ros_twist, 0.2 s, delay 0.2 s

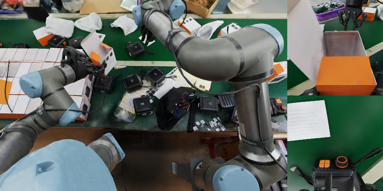R 737 27 73, -21 29 -93, -83 -56 1, 37. L 486 234 196, 71 -41 -56, -51 -86 -2, 62. Camera 76 8 752, 40 2 -92, 2 -100 -2

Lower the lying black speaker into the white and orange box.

right_twist: {linear: {x: 0.003, y: -0.004, z: -0.024}, angular: {x: 0.00, y: 0.00, z: 0.00}}
right_gripper: {position: 0.036}
left_twist: {linear: {x: 0.000, y: 0.000, z: 0.000}, angular: {x: 0.00, y: 0.00, z: 0.00}}
left_gripper: {position: 0.023}
